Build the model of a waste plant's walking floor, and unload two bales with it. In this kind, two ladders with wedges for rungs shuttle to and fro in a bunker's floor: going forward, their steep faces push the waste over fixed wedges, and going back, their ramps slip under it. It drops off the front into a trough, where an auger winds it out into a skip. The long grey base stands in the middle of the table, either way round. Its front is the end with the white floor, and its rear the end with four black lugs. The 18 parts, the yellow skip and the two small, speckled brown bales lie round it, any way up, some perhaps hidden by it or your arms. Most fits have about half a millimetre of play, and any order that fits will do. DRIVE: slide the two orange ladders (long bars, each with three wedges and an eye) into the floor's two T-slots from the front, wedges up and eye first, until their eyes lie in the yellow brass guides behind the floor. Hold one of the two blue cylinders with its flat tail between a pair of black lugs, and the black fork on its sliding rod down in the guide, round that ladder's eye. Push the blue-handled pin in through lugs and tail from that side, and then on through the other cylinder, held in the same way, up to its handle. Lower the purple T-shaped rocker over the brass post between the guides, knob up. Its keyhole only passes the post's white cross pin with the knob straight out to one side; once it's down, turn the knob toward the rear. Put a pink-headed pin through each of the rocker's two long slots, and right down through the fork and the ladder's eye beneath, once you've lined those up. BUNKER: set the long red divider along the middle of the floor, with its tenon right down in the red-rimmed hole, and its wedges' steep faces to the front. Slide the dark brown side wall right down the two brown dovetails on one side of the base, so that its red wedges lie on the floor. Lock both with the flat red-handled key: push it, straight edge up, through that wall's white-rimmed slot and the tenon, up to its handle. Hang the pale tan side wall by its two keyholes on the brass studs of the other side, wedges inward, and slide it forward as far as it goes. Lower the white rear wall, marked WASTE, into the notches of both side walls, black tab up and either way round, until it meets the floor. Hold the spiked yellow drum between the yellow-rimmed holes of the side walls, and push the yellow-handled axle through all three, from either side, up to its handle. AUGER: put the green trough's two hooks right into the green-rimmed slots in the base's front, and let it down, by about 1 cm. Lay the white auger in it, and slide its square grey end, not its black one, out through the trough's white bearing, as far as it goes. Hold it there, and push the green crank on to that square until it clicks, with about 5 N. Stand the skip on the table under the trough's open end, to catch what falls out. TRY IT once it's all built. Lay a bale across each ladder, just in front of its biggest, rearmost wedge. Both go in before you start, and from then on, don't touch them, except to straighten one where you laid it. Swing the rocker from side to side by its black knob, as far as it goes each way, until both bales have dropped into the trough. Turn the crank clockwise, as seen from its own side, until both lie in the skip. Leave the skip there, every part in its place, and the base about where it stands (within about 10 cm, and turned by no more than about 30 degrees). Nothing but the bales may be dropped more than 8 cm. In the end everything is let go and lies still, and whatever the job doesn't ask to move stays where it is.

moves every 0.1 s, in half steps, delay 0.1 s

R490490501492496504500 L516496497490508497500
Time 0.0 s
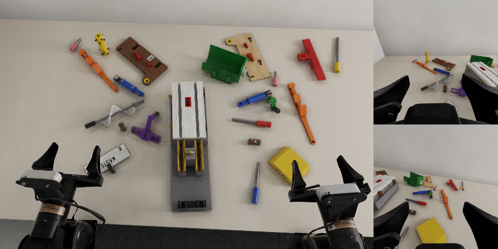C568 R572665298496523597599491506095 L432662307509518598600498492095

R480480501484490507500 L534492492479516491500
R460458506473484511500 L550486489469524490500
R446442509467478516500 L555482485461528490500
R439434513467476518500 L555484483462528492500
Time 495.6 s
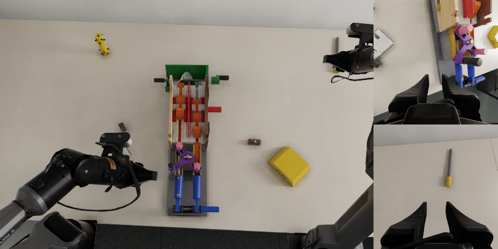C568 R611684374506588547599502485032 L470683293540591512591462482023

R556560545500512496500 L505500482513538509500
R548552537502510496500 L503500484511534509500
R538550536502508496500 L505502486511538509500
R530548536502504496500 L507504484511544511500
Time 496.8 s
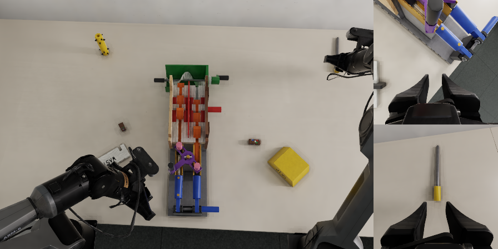C568 R621700383511588546597500477032 L471688282527596501559484421023

L495522484509548522500
L491522484507548522500
L489522487507548522500
L487522487507548524500
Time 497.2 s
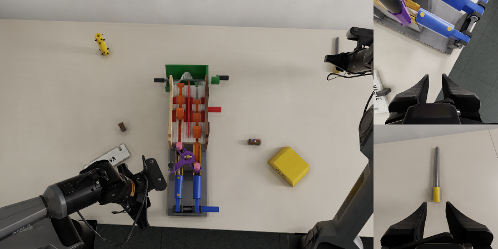C568 R622699383511588546597500477032 L470692279517599499537493407023

L485522489509548524500
L481522491509546526500
L480522495509546526500
L476522495509546528500
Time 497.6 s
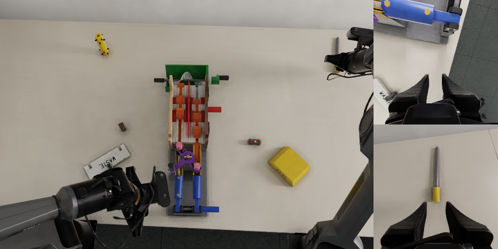C568 R622699383511588546597500477032 L467696276505600500513499401023

L474520497509546528500
L470520500510544530500
L466520504510544532500
L464520506512544531500
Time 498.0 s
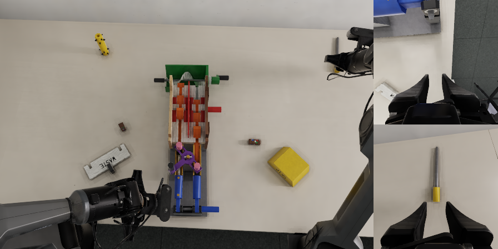C568 R622699383511588546597500477032 L464699275492600505488505401023

L465516512512544531500
L463514514514542531500
L463510520514542533500
L463508522516542533500
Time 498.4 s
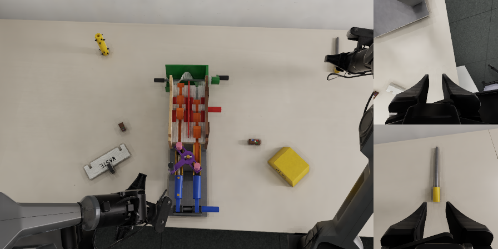C568 R622699383511588546597500477032 L459701277480597515464507407023

L465506528516542533500
L468504530518542533500
L470500534520542533500
L472496538520540533500
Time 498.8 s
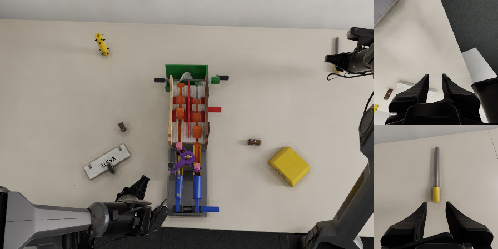C568 R622699383511588546597500477032 L454702280470591528443507418023

L474492541522540533500
L476490545524540533500
L478488547524538533500
L480488547524534531500
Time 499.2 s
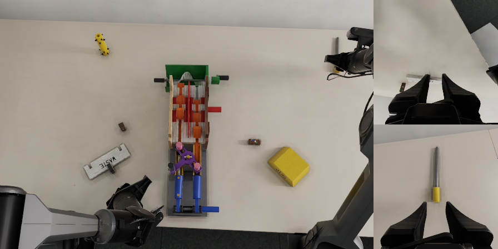C568 R622699383511588546597500477032 L450701286465582545426505433023

L486490541519526523500
L488496533515518517500
L487502527511510511500
L487504523509506510500
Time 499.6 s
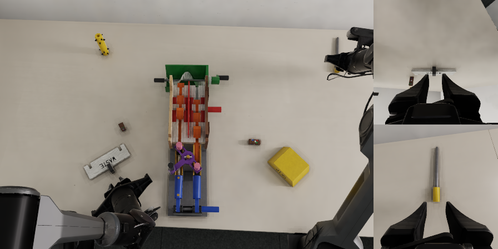C568 R622699383511588546597500477032 L448700292463574556417501444023

L489506521506504506500
L491508521506504504500
L493510518506504504500
L493508516504504504500
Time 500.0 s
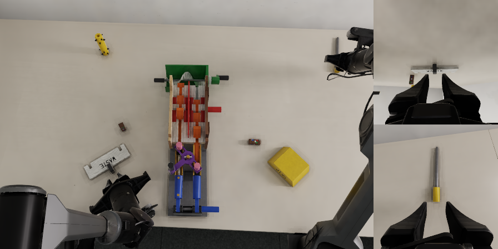C568 R622699383511588546597500477032 L447701295462571559415500447023

L497506510
L498504506
L498504504
L498502504
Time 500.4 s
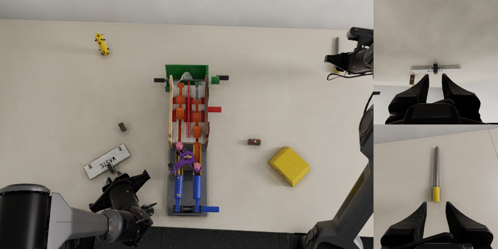C568 R622699383511588546597500477032 L446702296463570560415500448023

L498502504
hold
hold
hold
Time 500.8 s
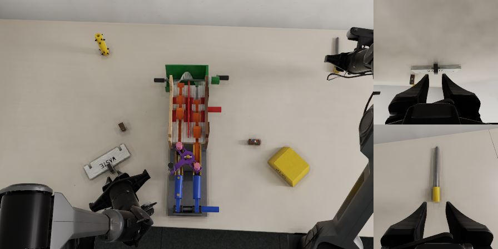C568 R622699383511588546597500477032 L446702297462570561415500448023

hold
hold
R503516510 L493512510
R505530516 L485522519
R505528516 L487520519
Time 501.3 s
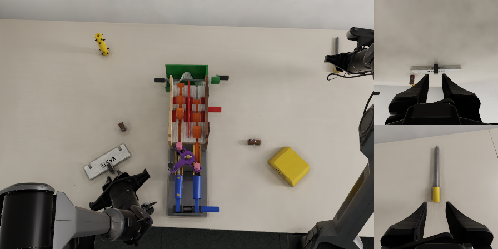C568 R622700384511588546597500477032 L446703298462570561415500447023

R503526518 L489520517
R503520520 L491518517500500498500
R503512518 L495514512
R501514518 L495512512
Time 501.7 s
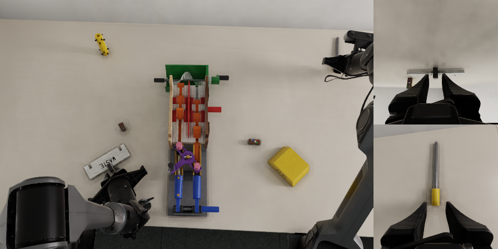C568 R623705385511588545597500477032 L444706301462570561415500447023

R501514518 L495512510
R499514518 L495514510
R499514516 L495514510
R499512516 L495512510
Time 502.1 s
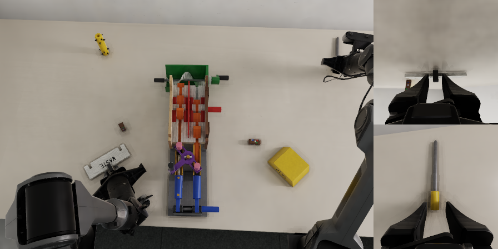C568 R623708386511588545597500477032 L442708302462570561415500447023

R497512518 L495512512
R497510516 L496508508
R497506514 L498506506
R495502510
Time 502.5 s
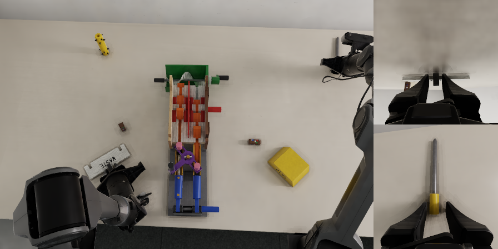C568 R624710387511588545597500477032 L442710304463570561415500447023

R495498510
R495496510
R495498510
R494498506
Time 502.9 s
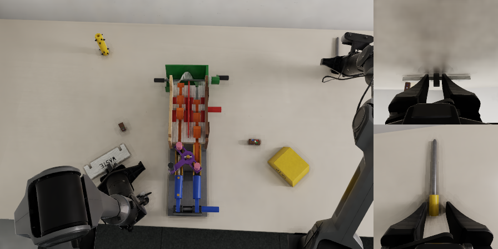C568 R624710388511588546597500477032 L442710304463570561415500448023

R494500504
R494502502
hold
hold
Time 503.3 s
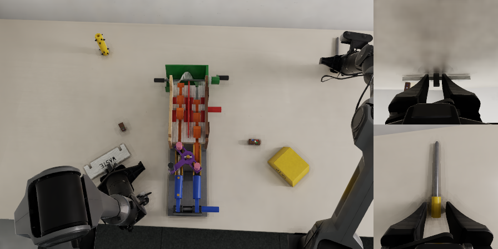C568 R623710389511588546597499477032 L442710304463570561415500448023

hold
R502500500500498500474 L500500498500500500477
R502500500500498500474 L500500498500500500477
R502500500500500500487 L500500500500500500490
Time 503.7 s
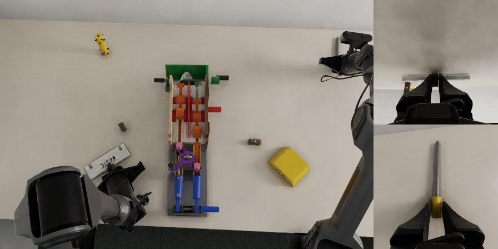C568 R623710389511588546597499477017 L442710304463570561415500447010

R502500498500500500491 L500500500500498500491
R502500498500500500491 L500500500500500500491
R500500498500500500491 L500500500500500500491
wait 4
R500484498 L500484500
R500468498 L500468500
R500454498 L502452500
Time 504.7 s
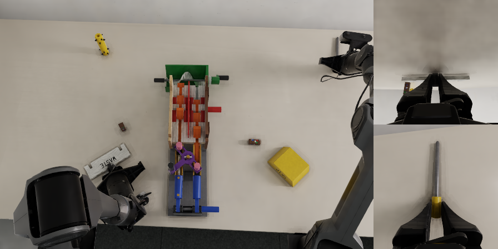C568 R623710389511588546597499478015 L442710304463570560415500447009

R502440498500500498490 L502444504502498500491
R510430499505492484490 L520434507501492490491
R518428499508486470490 L541428510501486478491
R520436499510480461490 L555424509500480466491
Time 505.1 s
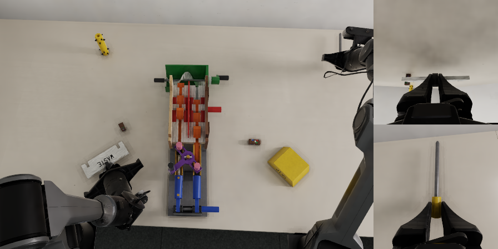C568 R624703388513587547598496480015 L443702304464572559416503445009

R516446501510476457490 L557424509500476462491
R506452504510472457490 L555426509502474460491
R498454504510470457490 L553428509502472460491
R490452507512468457490 L549430511502470458491
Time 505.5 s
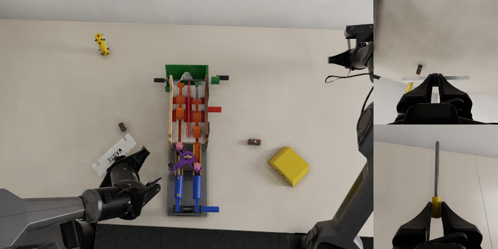C568 R628696387525581553597476491015 L452691305472579554426519435009

R484452507512466459490 L547430512504470458491
R478454507512464461490 L543432512504470458491
R470454508512462461490 L541432512506468460491
R464458508512462463490 L539434514506466458491
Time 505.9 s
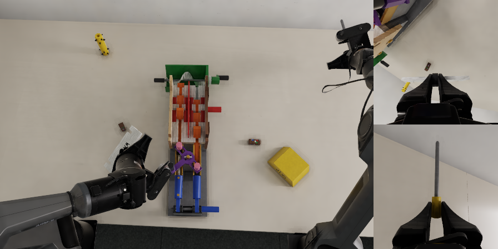C568 R626691387531572562589456507015 L460682306481584551444533425009

R458458506512462465490 L537436514508464458491
R450460505512460467490 L535438516508462458491
R442462501512458469490 L533440516508462460491
R434464500512458471490 L531442516508460460491
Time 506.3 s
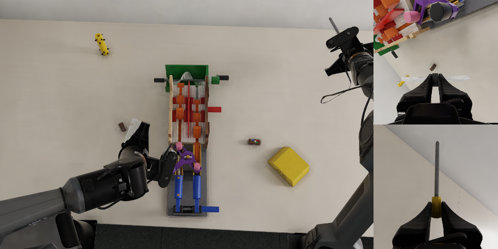C568 R621686387529564572576439523015 L466674309489585551467545417009

R428466498513456473490 L531442516508460460491
R421470492513456473490 L529444516508458460491
R417472488513454475490 L529448516506458462491
R413476485511454477490 L527452517506458462491
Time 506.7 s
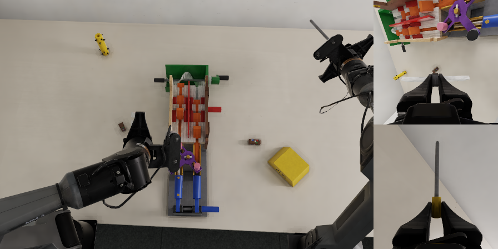C568 R610683386519556580560428536015 L470667311494585552494552415009

R409478481511454481490 L527456517506458464491
R405480475511454483490 L527462517506460466491
R404482471511454485490 L527466517506460466491
R425484478509466489490 L521472513505470474491
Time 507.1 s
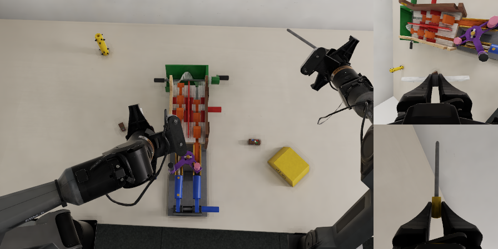C568 R597681382504551586541421546015 L474662313498584553522553418009

R429486476508468492490 L521474513505472476491
R424488470508466492490 L521474515505470476491
R428490472506468494490 L521476513505472478491
R424492466508466494490 L521476513505472476491
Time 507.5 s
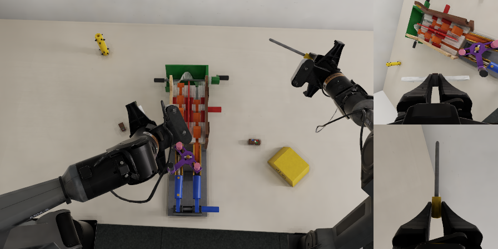C568 R586680378490548587528418549016 L477660315499584554542550424009

R420492460508466496490 L521476513505472476491
R424492460508468496490 L521476515507472478491
R422492458506466498490 L521476515507472478491
R419492454506466498490 L521478513507472478491
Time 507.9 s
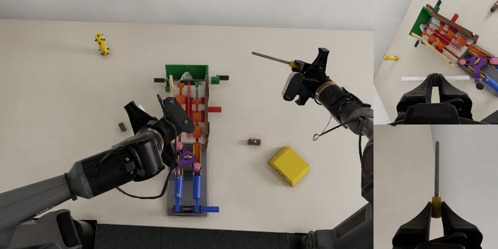C568 R575680372476546585517415551016 L480659317500583555558545432009

R417492450506466498490 L523478513507472478491
R415494448506466500490 L525478513507472476491
R417494448506468500490 L527478513507470476491
R423494452504472500490 L525480511507472476491
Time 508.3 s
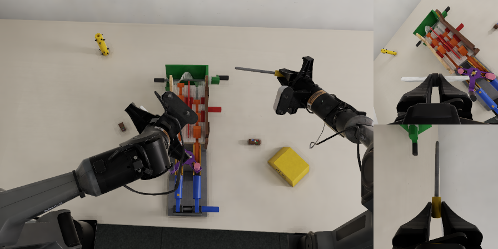C568 R563679364461545581506414551016 L483658318500583556572539443009

R426492466504478502490 L527482511509470474491
R427492478502486502490 L531484512508466470491
R449494489502492502490 L537486512510462467491
R474494495 L539488510510460465491
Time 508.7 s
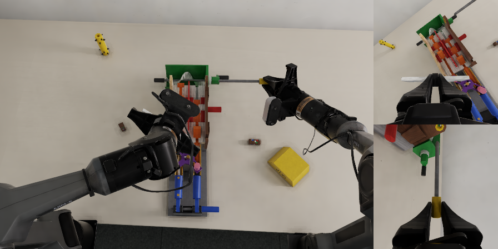C568 R551679359451543576500413549016 L486658319499581558586531458009

R494498498 L542492508510460463491
L544494508510460463491
L546502506510462463491
L546504504510466463491
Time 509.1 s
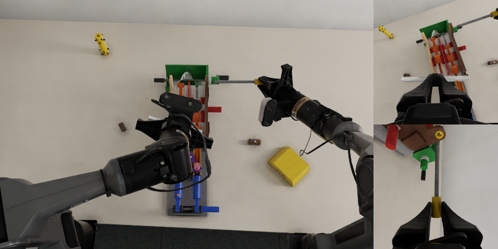C568 R549679358451543576500413549016 L491660320498579561597517481009

L538502502508474470491
L528504503507484480491
L518504503505494488491
L514506503506498492491
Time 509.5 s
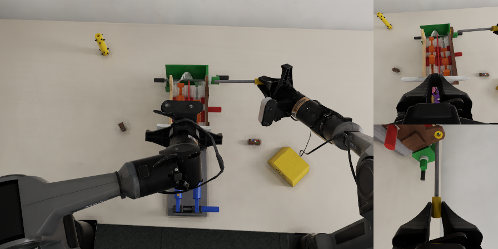C568 R549678358451543576500413549016 L495663320498578563600505496010

L512508501506500494491
L510508501504500494491
L510508501504500496491
L510508501504500496491
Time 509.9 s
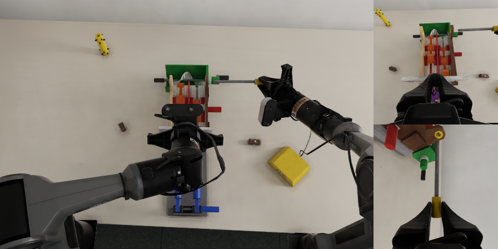C568 R549678358451543576500413549016 L496666320499578563600503498010

L510502501
L508496502
L508492504
L508490504
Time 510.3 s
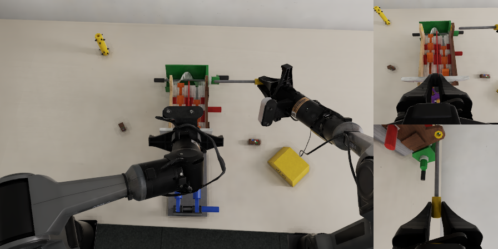C568 R549678358451543576500413549016 L496668319498577563600503499010

L508490502
L506490502
L506492502
L506492502
L504494502
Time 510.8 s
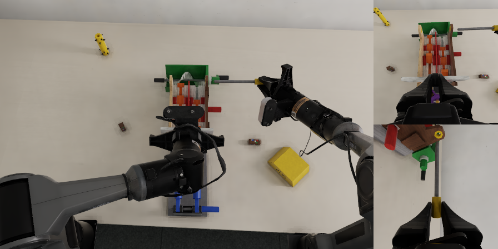C568 R549678358451543576500413549016 L497668320499577564600503498010

L502496500
L502496500
L502496500
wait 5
L502502500502500498491
L502508500
L500514500502500496491
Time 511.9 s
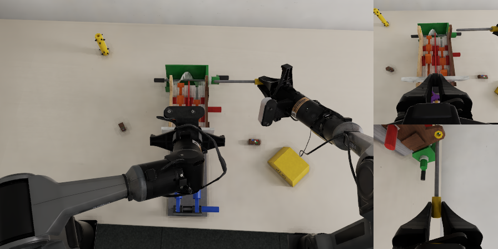C568 R549678358451543576500413549016 L497667320500576565600502498010

L498520498
L496524498
L494524498
L494526498
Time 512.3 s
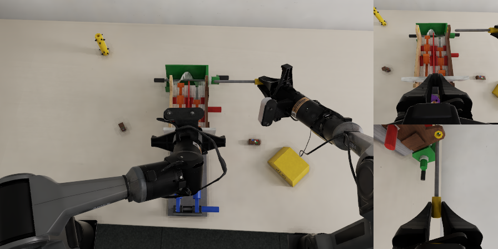C568 R549678358451543576500413549016 L498668320502576565600499498010

L494528498
L494524498
L494522498
L494522498
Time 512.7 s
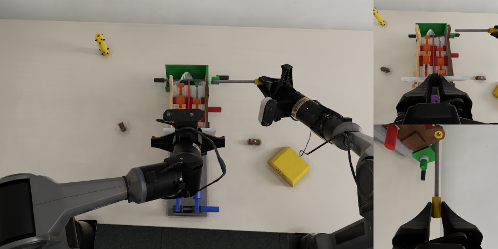C568 R549678358451543576500413549016 L498669320503575566600498498010

L494522498496500504491
L494522498496500504491
L494522498496500504491
L496522496
L496520496
L496520496
L496518498
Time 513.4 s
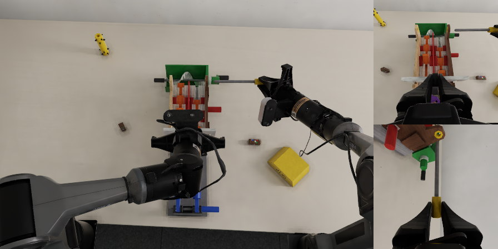C568 R549678358451543576500413549016 L498669320503574567600499497010

L496518498
L496518498
L496518498
L496518498
L496518498
L496518498
L496518498
L496518498
L496512498
L496506498
L496500498496498504491
L496494498494498504491
L494494498496496502491
L494494496
L492494496
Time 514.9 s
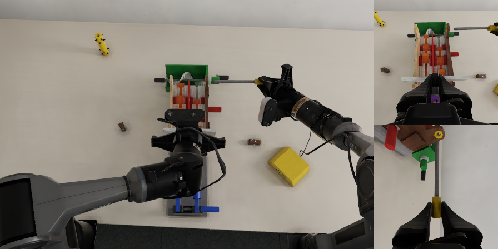C568 R549678358451543576500413549016 L498669320503575566600500496010

L492494498
L492494498
L492494498
L492494498
L494494498
L494494498
L498494500
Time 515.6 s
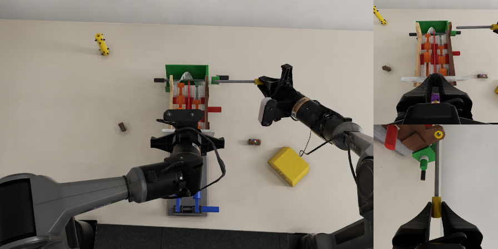C568 R549678358451543576500413549016 L497670319501576564600500498010

L502490504
L502490504
L502492504
L502496502
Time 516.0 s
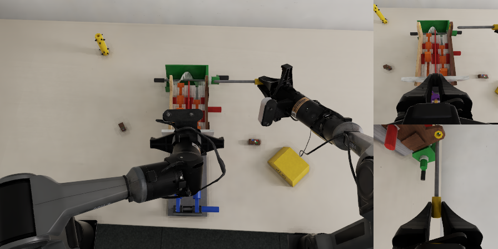C568 R549678358451543576500413549016 L497670319501577564600500499010

L502496502
L500496502
hold
hold
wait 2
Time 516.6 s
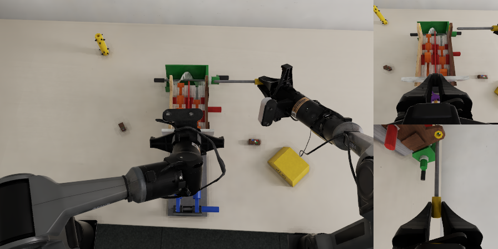C568 R549678358451543576500413549016 L497669320501576565600500498010

hold
L500504500
L500508500
L500512500
L500518498
L500522498
L498524498
L500522498
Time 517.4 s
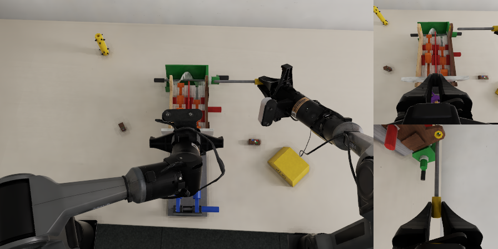C568 R549678358451543576500413549016 L497670320501576565600500498010

L500518498
L500516498
L500516498
L500516496
L500516496
L498514498
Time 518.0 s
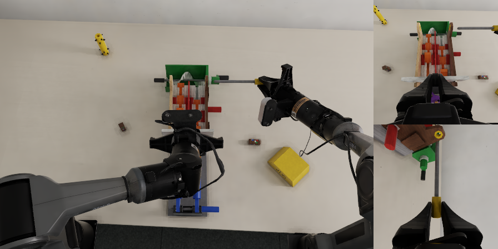C568 R549678358451543576500413549016 L497670320501576565600499498010

L500510500
L500506500
hold
hold
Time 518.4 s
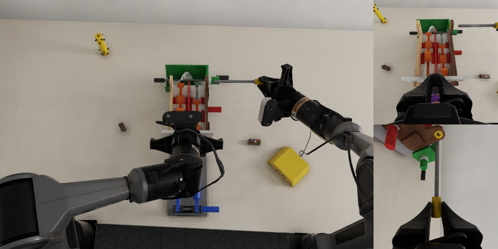C568 R549678358451543576500413549016 L497672320501576565600500498010

hold
L500504500
L502508500
L502510498
L502512500
L500512500
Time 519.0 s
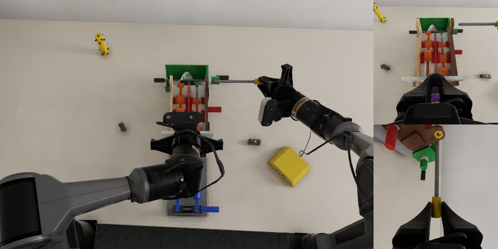C568 R549678358451543576500413549016 L497673319501576565600500498010

L500512500
L500508500
hold
hold
